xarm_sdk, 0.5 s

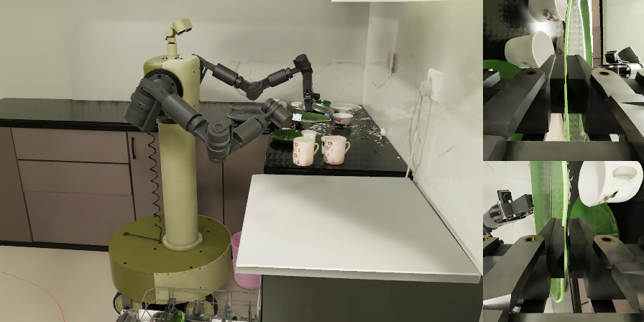R 519 -12 976, 30 88 -37, -12 -35 -93, 3. L 580 126 987, 0 -93 -38, -16 -37 91, 2. Camera 480 -1775 1431, -10 93 -34, 99 11 0
right.set_servo_cartesian([518.8, -12.0, 976.2, -111.9, 0.2, -18.8])
right.set_gripper_position(32)
left.set_servo_cartesian([579.7, 126.3, 986.6, 112.4, -8.3, -3.3])
left.set_gripper_position(20)

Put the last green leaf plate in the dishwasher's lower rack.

right.set_servo_cartesian([518.0, -11.2, 979.2, -111.6, 0.2, -18.7])
right.set_gripper_position(0)
left.set_servo_cartesian([579.6, 126.2, 986.4, 112.5, -8.3, -3.9])
left.set_gripper_position(113)
